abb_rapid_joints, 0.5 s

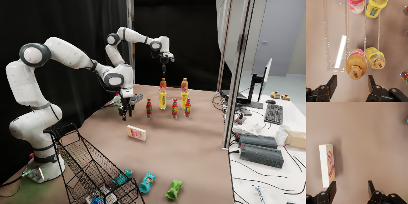R joints -10 -10 55 -132 12 124 52, 328 -159 223, -5 2 -100, -26 -97 -1, 60. L joints 7 -28 2 -137 2 109 -7, 394 600 334, -1 1 -100, 27 -96 -1, 60. Camera 810 -1182 805, -26 88 -39, 96 28 0
T_ROB_R: MoveAbsJ [-9.6,-10.3,55.5,-131.9,12.4,124.5,51.8], vmax, fine, tool0;
T_ROB_R: g_MoveTo 60.2;
T_ROB_L: MoveAbsJ [6.9,-28.2,1.6,-137.1,2.1,108.8,-7.2], vmax, fine, tool0;
T_ROB_L: g_MoveTo 59.9;

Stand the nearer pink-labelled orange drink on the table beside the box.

T_ROB_R: MoveAbsJ [-2.9,-30.9,42.6,-140.6,21.5,115.3,38.5], vmax, fine, tool0;
T_ROB_R: g_MoveTo 60.3;
T_ROB_L: MoveAbsJ [6.9,-29.0,1.5,-137.9,1.7,109.4,-7.7], vmax, fine, tool0;
T_ROB_L: g_MoveTo 60.1;
